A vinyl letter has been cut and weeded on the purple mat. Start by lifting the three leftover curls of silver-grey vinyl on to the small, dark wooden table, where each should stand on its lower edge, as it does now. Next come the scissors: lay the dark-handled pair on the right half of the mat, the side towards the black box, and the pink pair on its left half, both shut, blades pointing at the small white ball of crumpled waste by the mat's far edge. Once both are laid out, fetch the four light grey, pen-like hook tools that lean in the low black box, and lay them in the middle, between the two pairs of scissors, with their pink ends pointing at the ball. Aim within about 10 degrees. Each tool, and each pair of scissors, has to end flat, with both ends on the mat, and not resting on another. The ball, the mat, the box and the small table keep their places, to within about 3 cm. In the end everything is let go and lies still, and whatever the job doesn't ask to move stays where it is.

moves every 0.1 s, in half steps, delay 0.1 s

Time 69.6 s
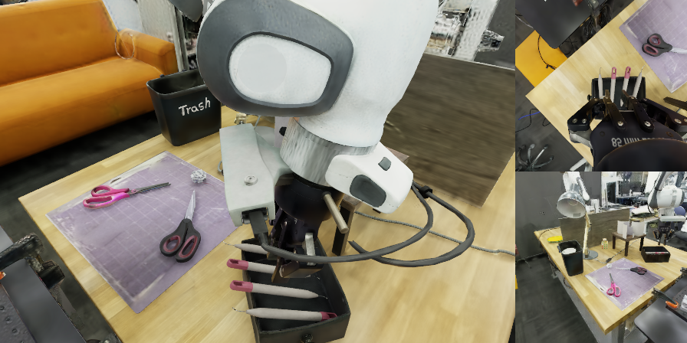C538 R504594315477597497485500599032e434448307

R504506506500492500500
R505504504500492500500
R504504502500494500500
R504504500
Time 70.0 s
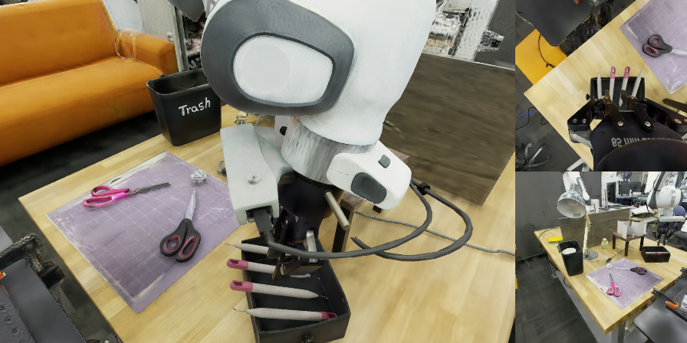C538 R504595315476597496483500598032e435448307

R503504499
hold
hold
hold
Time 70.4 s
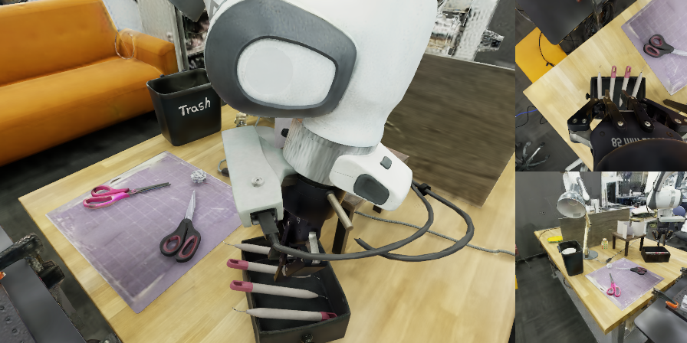C538 R505595315476597496481500598032e435449307

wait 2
R496520500
R492538499
R492546499
R494552499
R497548501
